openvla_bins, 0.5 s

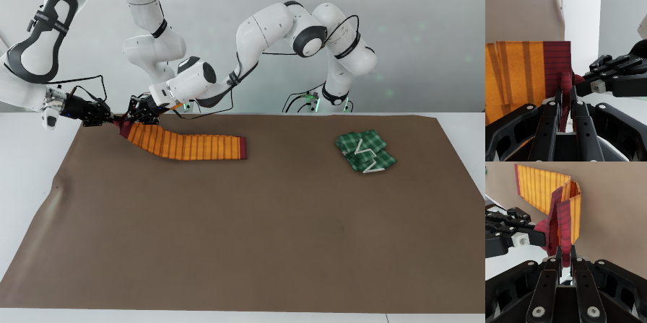R -451 -148 971, 67 19 72, -70 50 51, 12. L -399 -147 969, -87 38 32, -49 -53 -70, 12. Camera 879, 1 -59 -81

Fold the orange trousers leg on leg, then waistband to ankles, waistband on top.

172 115 110 126 123 137 0 169 114 109 127 152 116 2
